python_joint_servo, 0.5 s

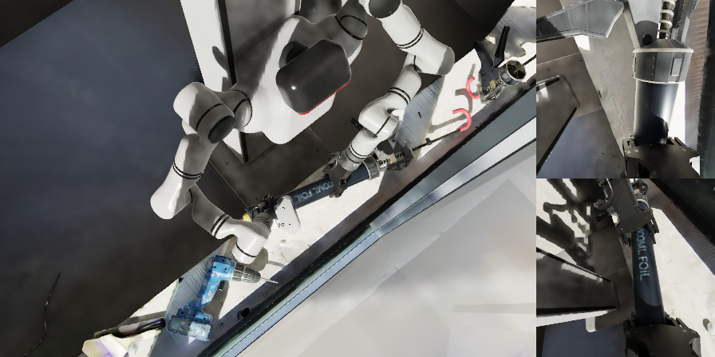R joints 8 100 -101 -92 -117 -98 125, 163 -184 37, -23 42 -88, 90 -25 -35, 55. L joints -36 -107 141 100 135 67 33, 210 -10 33, 3 -39 -92, 96 -26 14, 54. Camera 373 -369 1495, -19 15 -97, 62 78 0
right.servo_j([0.142, 1.752, -1.754, -1.607, -2.037, -1.705, 2.188])
right.gripper.move(0.055)
left.servo_j([-0.623, -1.876, 2.453, 1.740, 2.360, 1.175, 0.574])
left.gripper.move(0.054)

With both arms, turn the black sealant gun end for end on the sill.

right.servo_j([0.334, 1.772, -1.763, -1.469, -1.913, -1.876, 2.257])
right.gripper.move(0.048)
left.servo_j([-0.641, -1.805, 2.344, 1.882, 2.162, 1.386, 0.436])
left.gripper.move(0.014)
